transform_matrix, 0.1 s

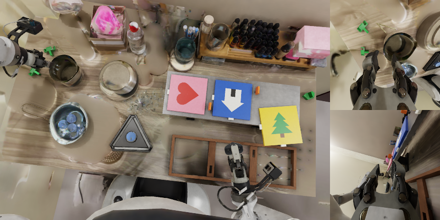R 279 -195 142, 92 36 18, 24 -14 -96, 32. L 447 496 134, 23 -12 -97, -17 -98 8, 33. Camera 223 24 913, 17 3 -99, 18 -98 0
right matrix: 0.317 0.242 0.917 0.279 -0.924 -0.141 0.356 -0.195 0.215 -0.960 0.179 0.142; gripper: 0.032
left matrix: 0.959 -0.167 0.230 0.447 -0.142 -0.983 -0.120 0.496 0.246 0.082 -0.966 0.134; gripper: 0.033

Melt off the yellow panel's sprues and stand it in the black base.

right matrix: 0.073 0.117 0.990 0.276 -0.992 -0.095 0.085 -0.250 0.104 -0.988 0.109 0.128
left matrix: 0.959 -0.167 0.230 0.447 -0.142 -0.983 -0.120 0.496 0.246 0.083 -0.966 0.134; gripper: 0.034
